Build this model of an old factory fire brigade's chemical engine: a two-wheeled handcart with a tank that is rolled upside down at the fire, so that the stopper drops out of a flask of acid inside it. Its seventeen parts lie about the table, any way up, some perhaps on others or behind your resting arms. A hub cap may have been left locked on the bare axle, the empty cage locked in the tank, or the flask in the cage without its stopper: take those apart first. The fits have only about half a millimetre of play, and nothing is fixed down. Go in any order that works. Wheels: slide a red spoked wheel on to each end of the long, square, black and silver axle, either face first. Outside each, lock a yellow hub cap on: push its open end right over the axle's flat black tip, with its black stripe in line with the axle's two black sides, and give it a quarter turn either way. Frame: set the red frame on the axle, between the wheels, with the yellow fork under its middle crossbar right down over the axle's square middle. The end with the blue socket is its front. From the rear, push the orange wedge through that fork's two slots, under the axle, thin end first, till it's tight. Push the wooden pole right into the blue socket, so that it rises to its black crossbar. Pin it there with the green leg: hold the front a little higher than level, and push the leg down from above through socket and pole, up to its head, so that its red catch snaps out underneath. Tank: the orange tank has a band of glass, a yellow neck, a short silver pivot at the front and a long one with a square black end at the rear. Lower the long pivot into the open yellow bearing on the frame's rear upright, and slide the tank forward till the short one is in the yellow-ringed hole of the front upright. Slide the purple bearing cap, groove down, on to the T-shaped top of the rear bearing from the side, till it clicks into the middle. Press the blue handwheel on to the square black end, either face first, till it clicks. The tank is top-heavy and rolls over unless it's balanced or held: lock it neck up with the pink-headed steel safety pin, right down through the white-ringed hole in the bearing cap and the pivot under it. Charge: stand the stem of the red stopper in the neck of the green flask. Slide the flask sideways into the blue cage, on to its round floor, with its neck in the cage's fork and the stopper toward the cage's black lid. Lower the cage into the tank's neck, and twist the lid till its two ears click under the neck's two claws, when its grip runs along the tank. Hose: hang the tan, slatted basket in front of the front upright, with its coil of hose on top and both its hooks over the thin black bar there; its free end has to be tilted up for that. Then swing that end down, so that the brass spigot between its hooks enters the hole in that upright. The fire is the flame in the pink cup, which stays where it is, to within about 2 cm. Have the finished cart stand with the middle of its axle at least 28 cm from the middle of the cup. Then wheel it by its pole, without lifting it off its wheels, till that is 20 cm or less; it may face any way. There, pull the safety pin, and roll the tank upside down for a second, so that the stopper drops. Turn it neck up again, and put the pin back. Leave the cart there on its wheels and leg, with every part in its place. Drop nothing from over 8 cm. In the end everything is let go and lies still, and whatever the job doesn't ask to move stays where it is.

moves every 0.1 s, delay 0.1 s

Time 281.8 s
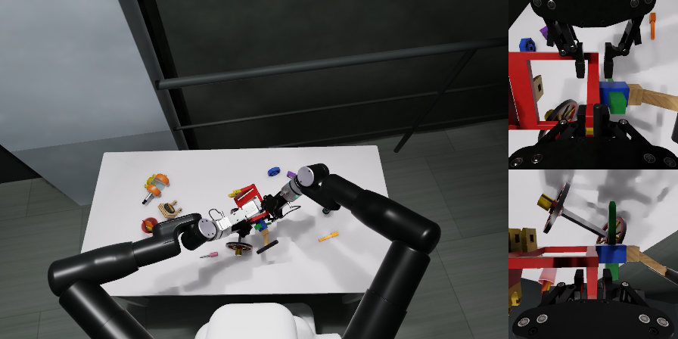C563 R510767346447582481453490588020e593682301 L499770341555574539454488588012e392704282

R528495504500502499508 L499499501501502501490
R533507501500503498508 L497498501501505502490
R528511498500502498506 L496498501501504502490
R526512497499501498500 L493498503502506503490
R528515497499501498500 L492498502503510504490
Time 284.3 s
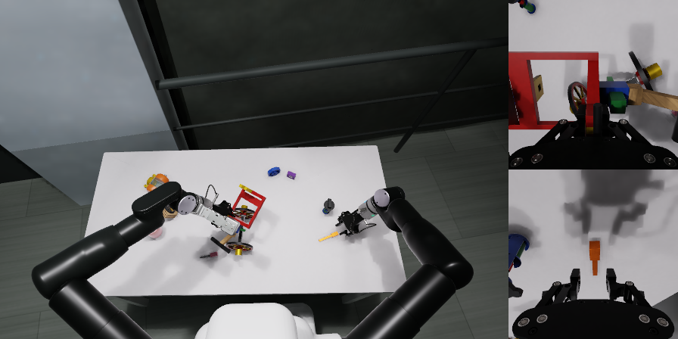C563 R585806344461591486466500594028e613699289 L482768343550586507549465580012e393691281

R499513500 L489503503504515506490
R499510498 L487505504505516507490
R500504499 L487505504505516506490e504503505
L487505503504516506490e504504505
L489506504504516506490
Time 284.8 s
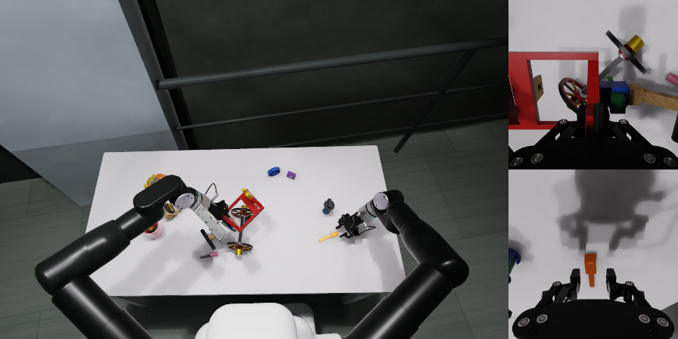C563 R585809344461591486466500594028e613701290 L476770344541591501574466558012e395690283

L489507504505516506490
L488507503504516506490
L487509502504517506490
L488510503504517506490
L489511503504516506490
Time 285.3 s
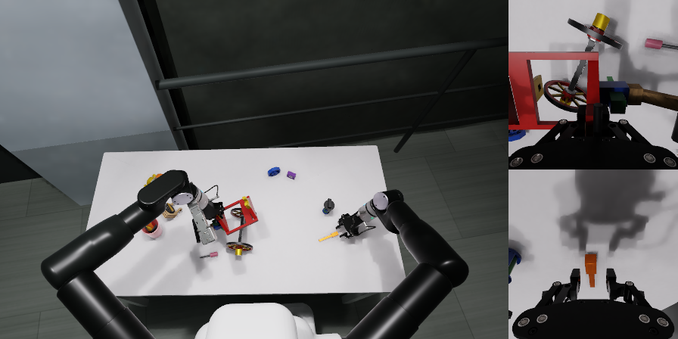C563 R585809344461591486466500594028e613701290 L470774345530595497592472528012e398691286

L489511503505516506490
L488511502504516506490
L489512502504516506490
L493514502503512504490
L497514500502508502490
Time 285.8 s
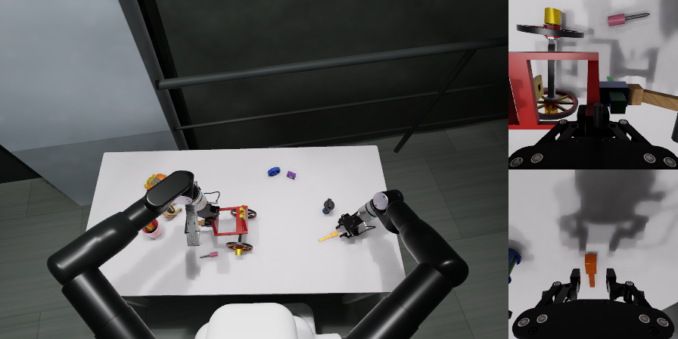C563 R585810344461591486466500594028e613701290 L464780346519598498598481498012e400693288

L498513500501505502490
L499510499500504501490
L501508500
L502507500
L502508500
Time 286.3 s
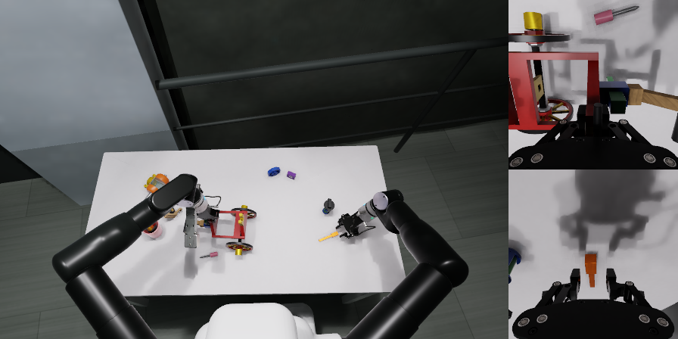C563 R585809344461591486466500594028e613701290 L463785346517599498598483492012e400695289

L502508500
L501506500501500500490
L501503501
hold
hold
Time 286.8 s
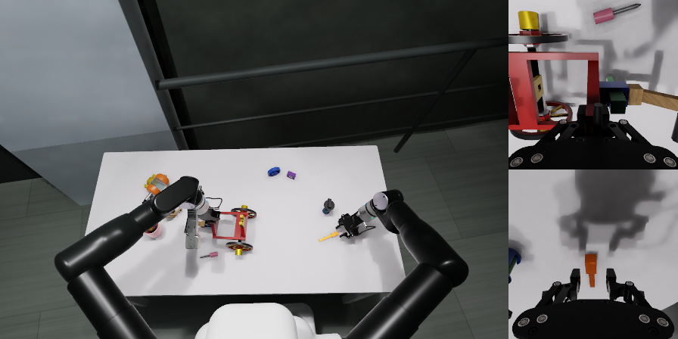C563 R585809344461591486466500594028e613701290 L464787346516599499598484491012e400697289

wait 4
L501501500499501501490
L501502501
L501504500
L500505499
L500506499
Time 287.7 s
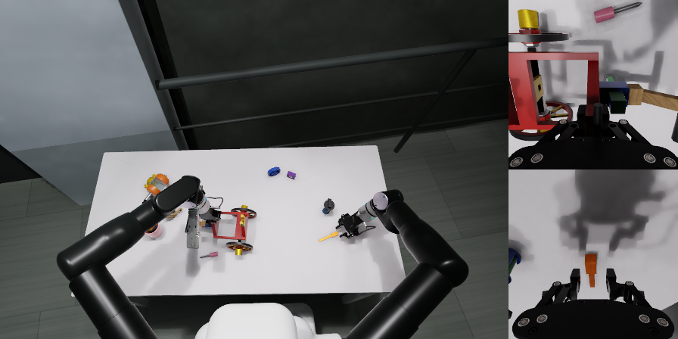C563 R585809344461591486466500594028e613701290 L464788346516599498598484491012e401697290

L501506500
L501506499
L502506499500501501490
L503504499500501504490
L504502499500500506490
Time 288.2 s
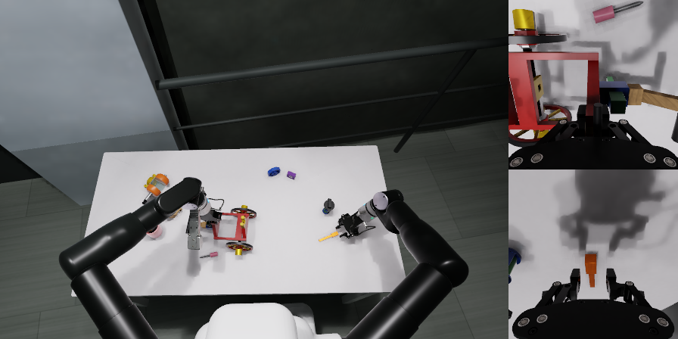C563 R585809344461591486466500594028e613701290 L465791346514599498599486490012e403698291

L504500500500500507490
L503498500501500507490
L503498500501501508490
L503499500501501508490
L502502500501500505490
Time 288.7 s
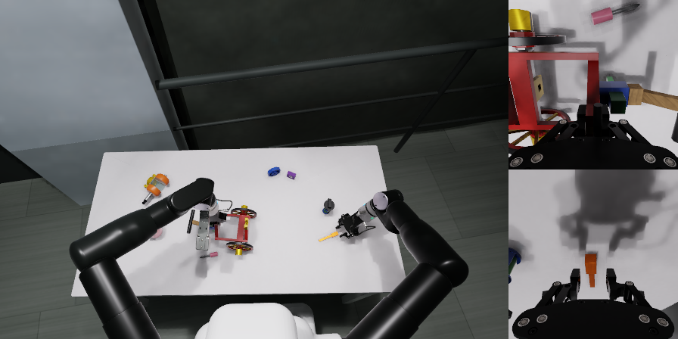C563 R585809344461591486466500594028e613701290 L467790346502600499599498490012e408695295

L500504501
L498506500
L498507500
L499505500
L499503500
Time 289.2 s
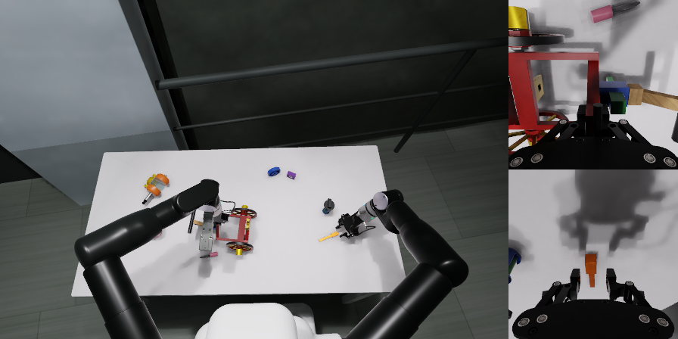C563 R585809344461591486466500594028e613701290 L468792346500600499600500490012e410695296

L498503499
L500500500
hold
hold
hold
hold
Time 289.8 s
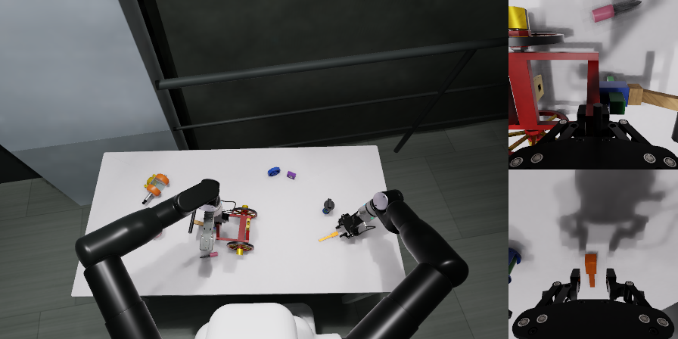C563 R585809344461591486466500594028e612702290 L468792346500600499600500490012e411695296

R497504500
R495507500
R495509499
R497509499
R497509499
R498508499
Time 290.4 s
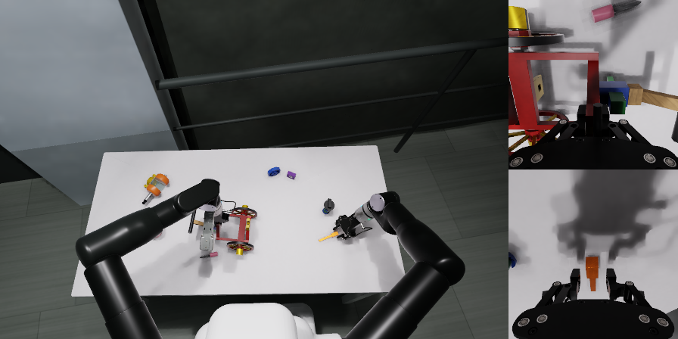C563 R582813343461591486466500594028e612703291 L468792346500600499600500490012e411695296

R498507499
R498507499
R498506499
R499504499499500500472
R500502500499500500472
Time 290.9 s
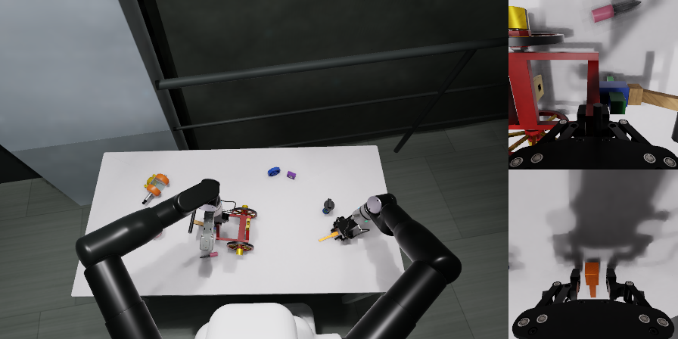C563 R581816343461591485466501594017e611704292 L468792346500600499600500490012e411695296

R500500500500500500484
R500500500500500500488
R500500500500500500488
R500500500500500500488
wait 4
R500494500
R500488499
R497477500500501501490
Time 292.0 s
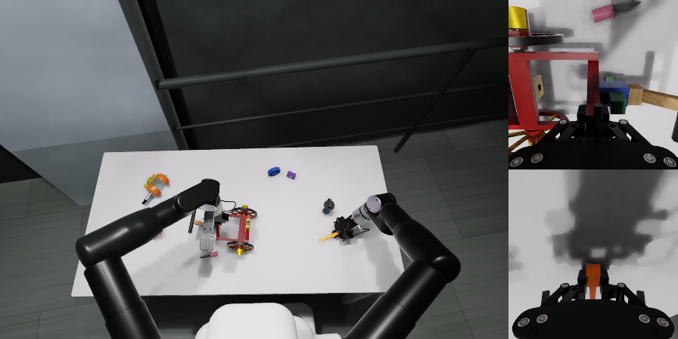C563 R581814343461591484466501594014e611703291 L468792346500600499600500490012e411695296

R495470501501502501490
R482473503502504503490
R471478502503506505490
R470484501502506506490
R470487501502506505490
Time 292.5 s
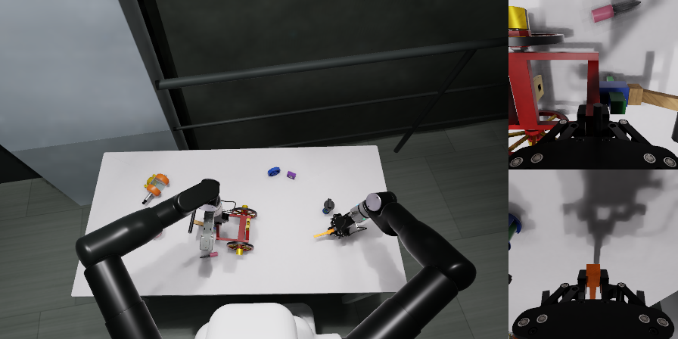C563 R572803342455589489473498596013e615698287 L468792346500600499600500490012e411695296

R466491501502508504490
R462491500501508505490
R476494499500504504490
R476496500500504503490e502504498
R469498501500507502490e501504500
